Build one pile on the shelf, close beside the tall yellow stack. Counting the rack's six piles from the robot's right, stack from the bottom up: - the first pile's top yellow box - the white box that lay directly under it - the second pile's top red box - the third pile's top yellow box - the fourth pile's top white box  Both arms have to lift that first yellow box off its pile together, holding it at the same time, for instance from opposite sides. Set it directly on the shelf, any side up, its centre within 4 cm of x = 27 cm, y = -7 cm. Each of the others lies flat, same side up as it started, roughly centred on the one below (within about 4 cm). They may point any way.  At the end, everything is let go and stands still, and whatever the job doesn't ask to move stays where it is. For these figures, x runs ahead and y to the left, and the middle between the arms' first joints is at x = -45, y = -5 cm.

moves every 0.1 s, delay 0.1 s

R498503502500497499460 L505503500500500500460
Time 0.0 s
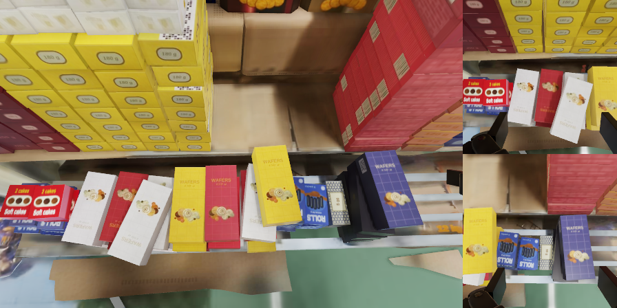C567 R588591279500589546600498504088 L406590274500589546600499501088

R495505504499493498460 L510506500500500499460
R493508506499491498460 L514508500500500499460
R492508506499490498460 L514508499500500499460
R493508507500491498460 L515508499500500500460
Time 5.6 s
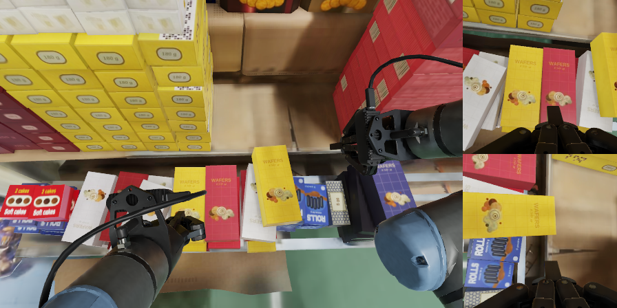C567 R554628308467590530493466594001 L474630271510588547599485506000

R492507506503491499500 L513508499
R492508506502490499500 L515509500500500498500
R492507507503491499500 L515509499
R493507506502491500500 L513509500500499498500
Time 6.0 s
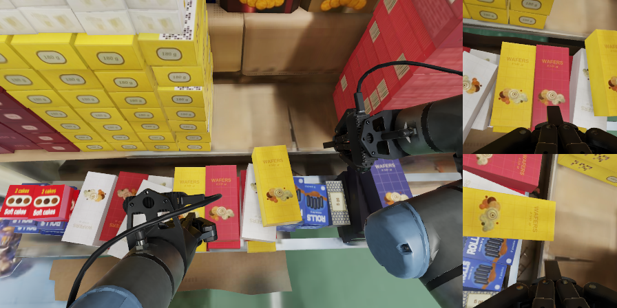C567 R552630310465589529482463591001 L479633271512587547598483506000

R494507506503491500500 L513508499
R493508505502491500500 L513508500
R493508507503491499500 L515509500501500499500
R492508506503491499500 L515509500
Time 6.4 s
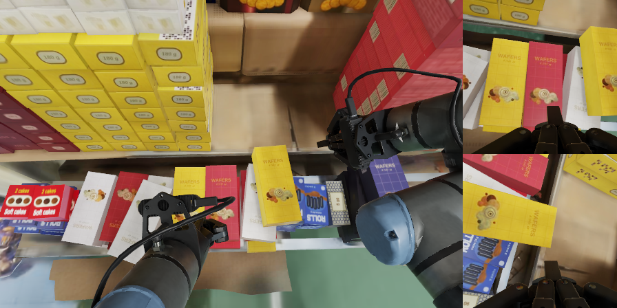C567 R550633312462588527472461588001 L484635271513587548598482507000

R493506506503491499500 L513508500501500498500
R492506506503491499500 L513508500
R493507506502491500500 L513508500500499498500
R492508507503491500500 L515509499
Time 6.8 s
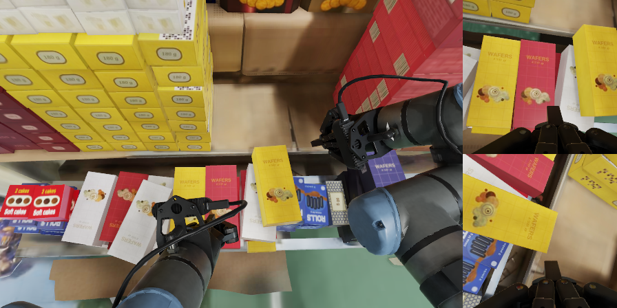C567 R547636314460588526462458583001 L489638271514586548598480507000

R493507507503491500500 L514508499
R493507506503492499500 L513508500500500499500
R493507506503491499500 L513508500
R492507506503491500500 L514508501501500498500
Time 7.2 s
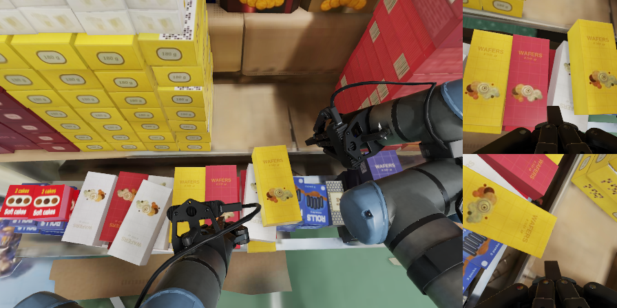C567 R545638316458587525453456577001 L494641271515586548597479507000

R492507507503490500500 L515509499
R493507506503491500500 L514509500501499498500
R493507506503492499500 L513508499
R493507506504492500500 L514507500500499498500
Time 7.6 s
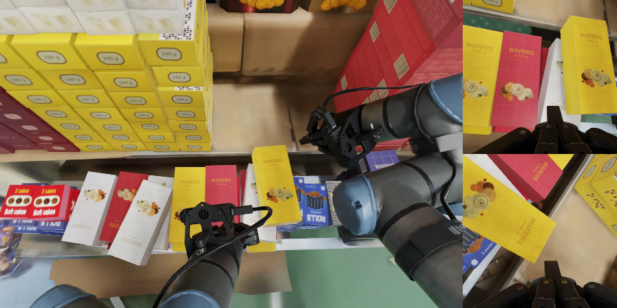C567 R542641318456587523445453569001 L499644271517585549597477507000

R492507506504491500500 L514508500
R493507507504490500500 L515508501500500498500
R493508507503491500500 L515508500
R493507507503492500500 L514507500501500498500
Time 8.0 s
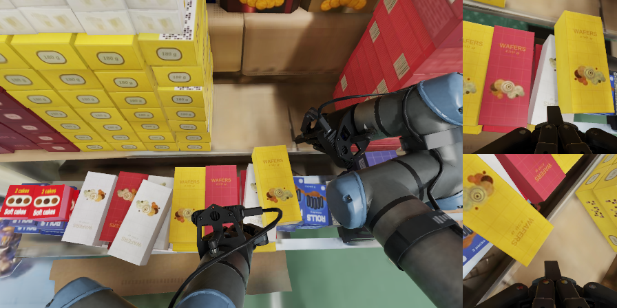C567 R540644321454586522437451560001 L504647270518585549596475508000

R493507506503492500500 L514508500500500498500
R493507506504491500500 L513507501501499498500
R492507506504491500500 L514509499500500498500
R492507506504491500500 L515508500
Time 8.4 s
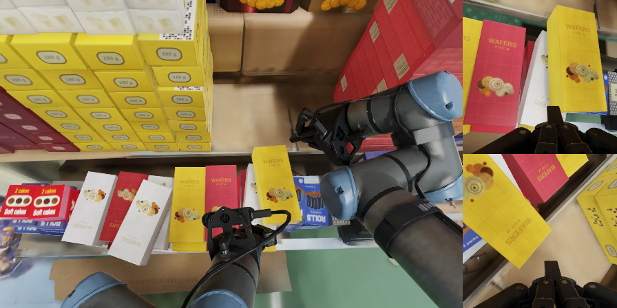C567 R537646323451585520431448551001 L509650270520584550596472508000

R493506506503492500500 L514508500500500498500
R493507506504491500500 L514507500
R493507507504492500500 L514507500500499498500
R493508507504491500500 L515508500500500498500
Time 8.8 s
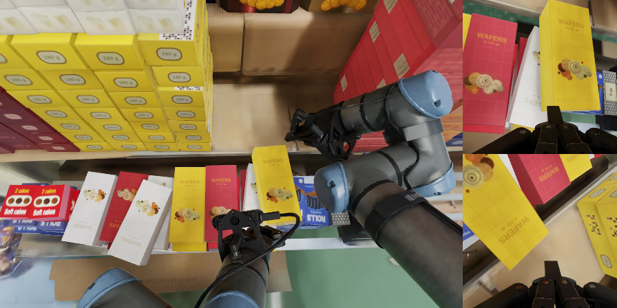C567 R535649325449584519426446541001 L514653270522584550595470508000

R492508507504491500500 L515508501500500497500
R493507506504491500500 L514507501
R493507506504492501500 L514507500500499498500
R493507506504492501500 L514508500501499498500
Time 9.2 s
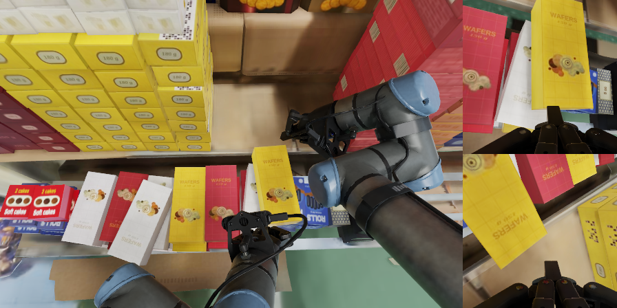C567 R533652327448583518422445530001 L519656270524583550594468508000

R492508506504492501500 L515509500
R493507507504491500500 L515508501500500498500
R493507506504492500500 L514507500
R493506506504492500500 L512507500500500498500
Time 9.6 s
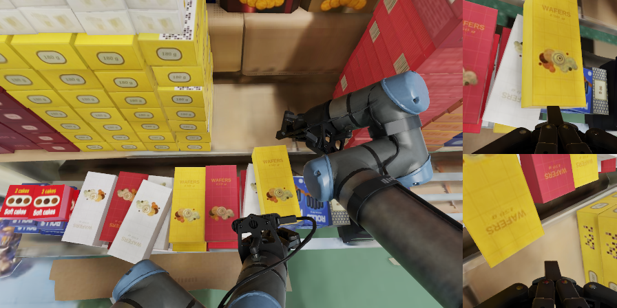C567 R530654329445582516420443520001 L524659270525583550594466509000

R494506505504494500500 L512507500500500498500
R494506505503494501500 L511506501
R495505504503494501500 L510505500500500498500
R495505504503494501500 L509504500
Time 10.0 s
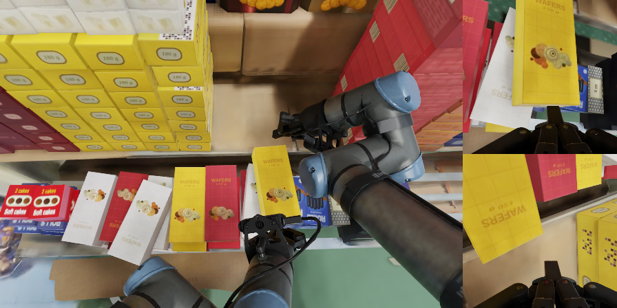C567 R528656331444581515419442511001 L528661270527582550593464509000

R496504503503495500500 L508504500
R496504503502496500500 L508505500500500499500
R496503503502496500500 L507504500
R497502503501497500500 L505503500
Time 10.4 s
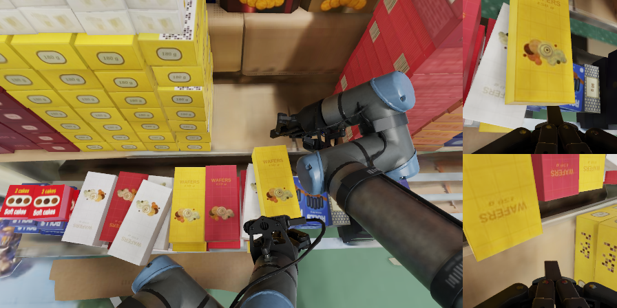C567 R527658332443581514419442504001 L530663269529582550592462509000

R497502502501498500500 L505502500
R497502502501498500500 L505502501500500499500
R497503502502497500500 L505502501
R498503502502497501500 L504502500
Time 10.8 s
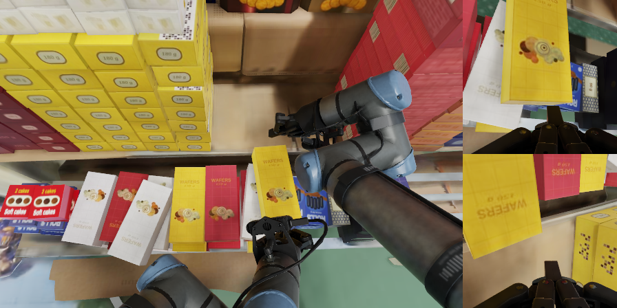C567 R526659333442580514419442501001 L532664269529581550592462509000

R498502502 L504502500
R498502501501498501500 L504502500500499499500
R498502501 L504501501
R498501501 L503501501
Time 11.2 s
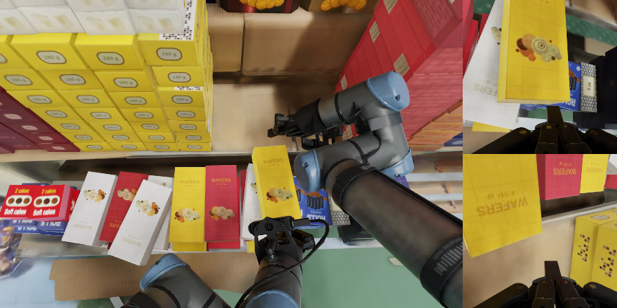C567 R526659333441580514419441497001 L533664269530581550592461509000

R498501502501499500500 L503501501
R498501501 L503502500
R498501502501498500500 L503501500
R498501501 L503501500
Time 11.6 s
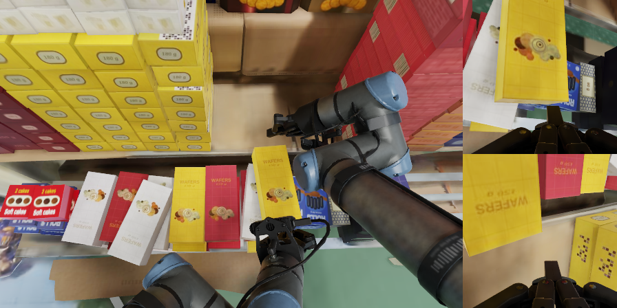C567 R525660333441580514419441496001 L534665269530581550591461510000

R498502502501498500500 L503501501500500499500
R499502501 L503502501
R498502501501498500500 L503502500
R498501501 L502502500
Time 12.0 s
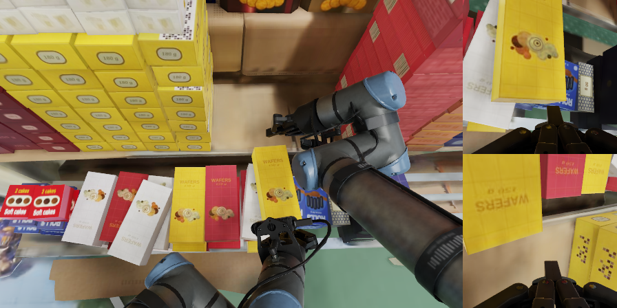C567 R525660334441580514419441494001 L535665269531581550591460509000

R498501501501498500500 L502501500
hold
hold
hold
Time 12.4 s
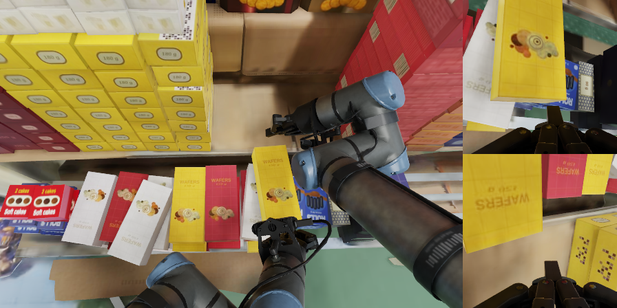C567 R524661334441579513419441492001 L536666269530581550591460510000

hold
R500505501 L500505501
R500509501500500501500 L500510502
R500513501500500502500 L500514502500500501500
R501514501 L499515502500500502500
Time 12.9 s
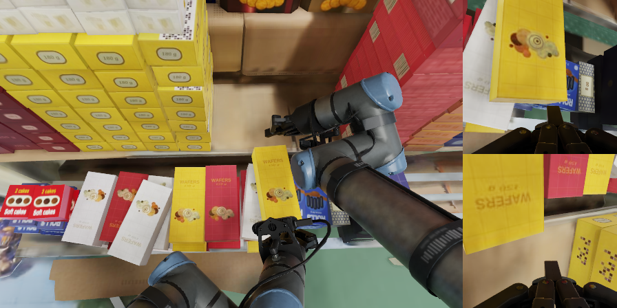C567 R524662334440579513420441491001 L536668270531581550591460510000

R501514501500500502500 L499515502
R501514501 L500514503500501502500
R501514500500500502500 L500514503
R501513500 L499513502500500502500
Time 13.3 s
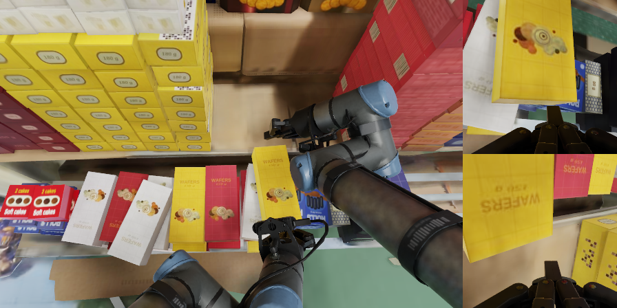C567 R524667335438578513421439491001 L536673271529581550592462509000

R501509500 L499509502
R501508500 L499508501
R501509500 L500508501
R501510500 L500510501
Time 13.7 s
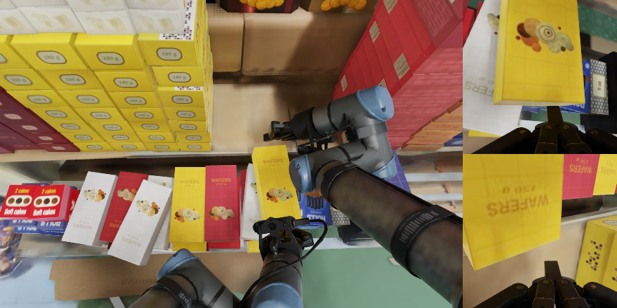C567 R524670335438577513422438491001 L536676271528582551592463509000

R501510500 L499510500
R501508500 L499509501
R501508500 L499508500
R501507500 L499507501
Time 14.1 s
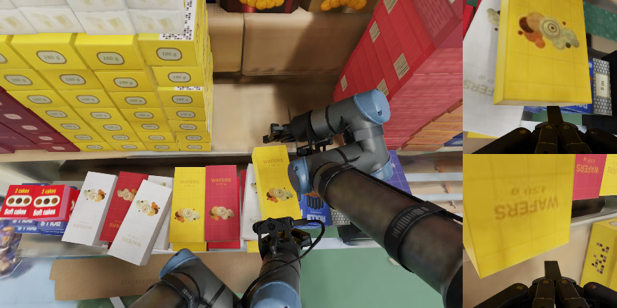C567 R524674335438577513422438491001 L536679271528582551592463509000

R501506500 L499505500
R501505500 L499504500
R500504499 L499505500
R500505499 L499505500
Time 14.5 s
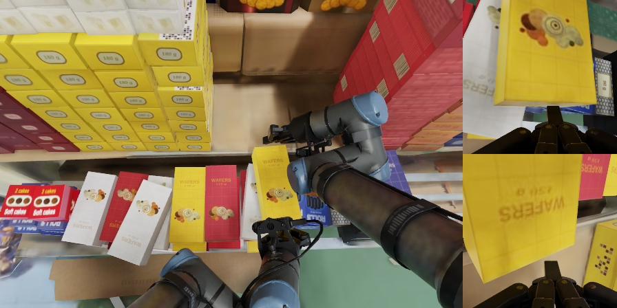C567 R524675335438577513422438491001 L536681272528582551592463509000

R500504499 L499505500
R501504500 L499504500
R501504500 L499504500
R501504500 L499504500
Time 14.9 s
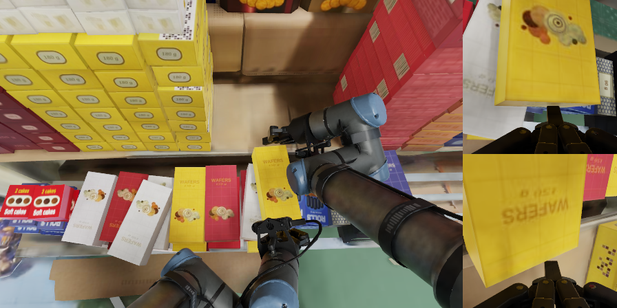C567 R524677335438577513422438491001 L536682272528582551592463509000

R500503500 L499504500
R500502500 L500503500
R501501499 L499501500
R501501497 L499500501
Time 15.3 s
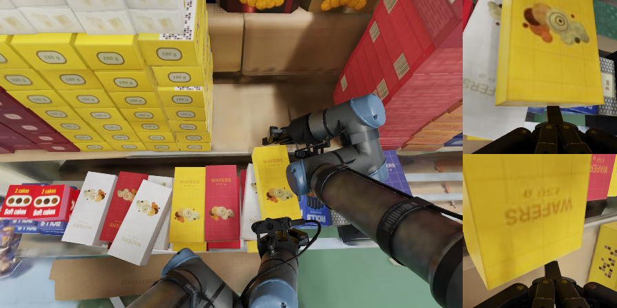C567 R524677335438577513422438491001 L536683272528582551592463509000

R501500496 L499500502
R500499497 L499500503
R500498499
R500498499 L500500502
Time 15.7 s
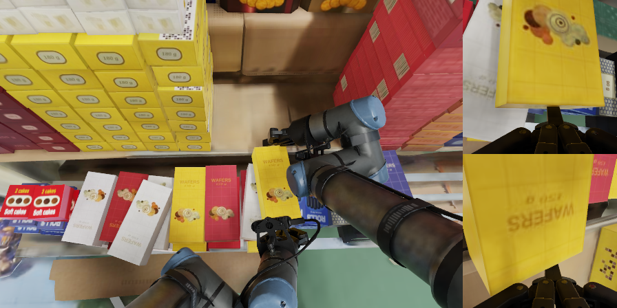C567 R524678334438577513422438491001 L535683273528582551592463509000

R501498498 L500499501
R501498498 L500499502
R501497498 L499498503
R500498498 L499498503
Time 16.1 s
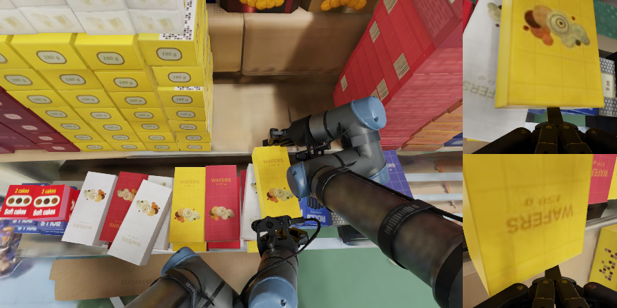C567 R525678334438577513422438491001 L536683273528582550592463509000

R500498498 L499498503
L499498503
L499498503
L499498503
L499498503
L499498503
L499498503
R500492499 L498491504
R499486499 L498484505
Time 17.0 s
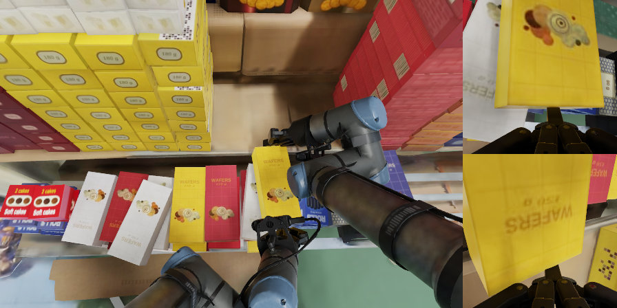C567 R525677334438577514422438491001 L536683273528582550592463509000

R498481504499500498500 L497477509501500497500
R496482507499500496500 L497475513501500495500
R500500500500500500500 L500500500500500500500
R500500500500500500500 L500500500
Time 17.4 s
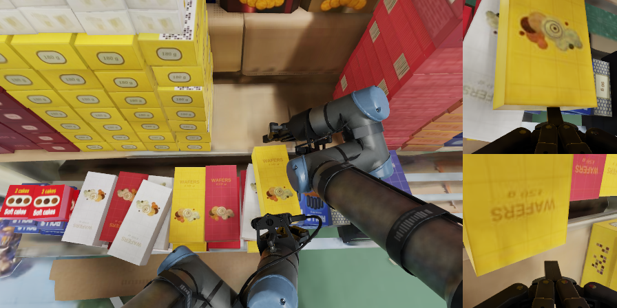C567 R524672335440579513420440492001 L535678273530582549592461509000

R501503499 L499507493501499503500
R499495503 L500511493
L499504495
L501503498
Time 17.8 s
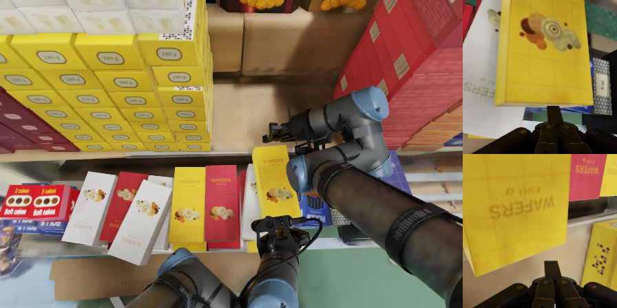C567 R524673335439579512420440492001 L535680272529582550592462509000

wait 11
R501502501500500501500 L499500500
R502505502501501503500 L499499500
R502505502
R501507500 L500501501
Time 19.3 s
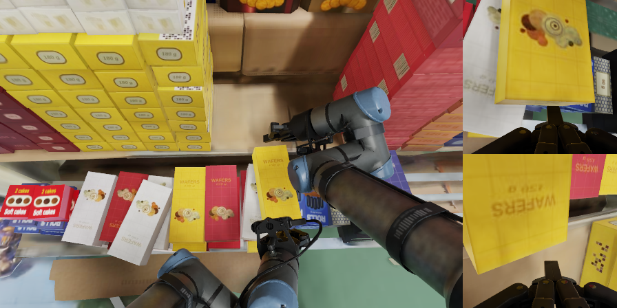C567 R525673335438577514422439491001 L535680271529582550592462509000

R500507499 L500504501
R500508499 L500506501
R500508499 L500507501
R500506499 L499505500
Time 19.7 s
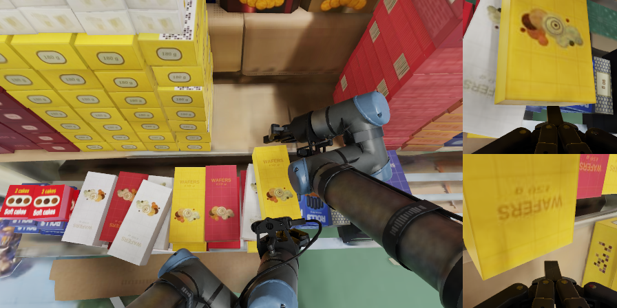C567 R525675335437577514422438492001 L535681271529582550592462509000

R500506499 L499505500
R500506499 L499505500
R500506499 L500505500
R499506500 L500505500
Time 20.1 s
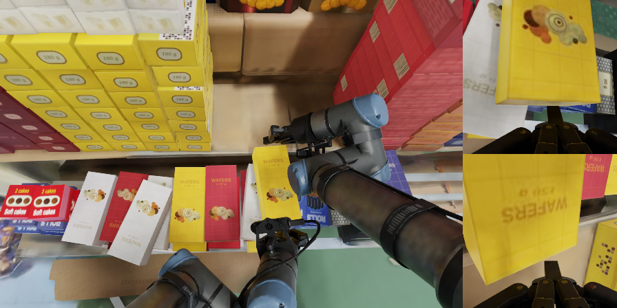C567 R525676335437577514422438492001 L535682271529582550592462509000

R499505500 L500504500
R499505500 L500504500
R500503499 L500502501
R500502497 L500502502
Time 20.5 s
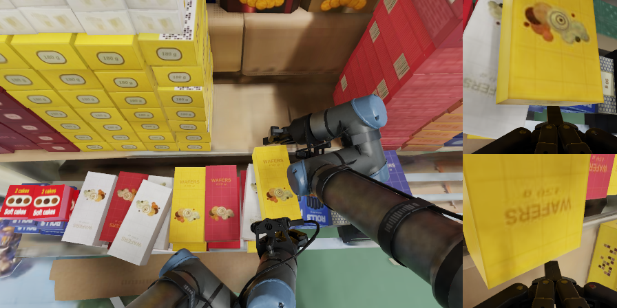C567 R525677335437577514422438492001 L535683271529582550592462509000

R500502496 L500501502
R500501497 L500501503
R499500498 L499500502
R499499498 L500500502
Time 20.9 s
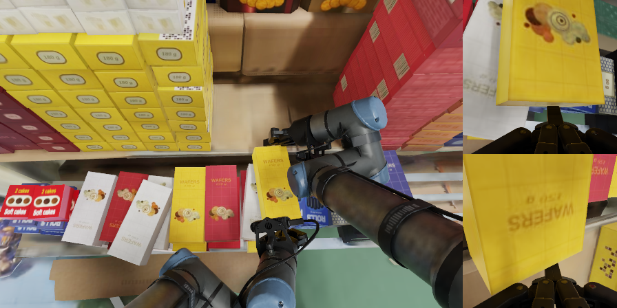C567 R525678334438577514422438492001 L535683272529582550592462509000

R499498497 L500500502
R500498497 L500499502
R500499497 L500499502
hold
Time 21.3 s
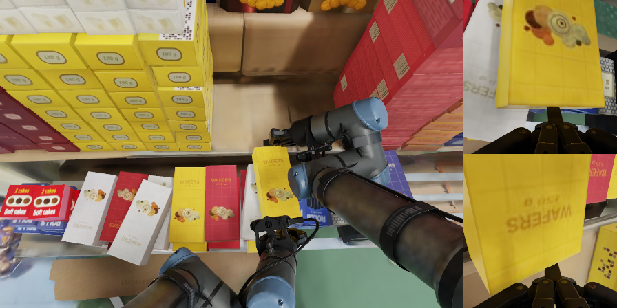C567 R525677334438577514422438492001 L535683272529582550592462509000

L500499502
L500499502
L500499502
L500499502
L500499502
L500499502
L500499502
R499495497 L499492501
R499488495 L499486500
R497483495499500497500 L498478501501500498500
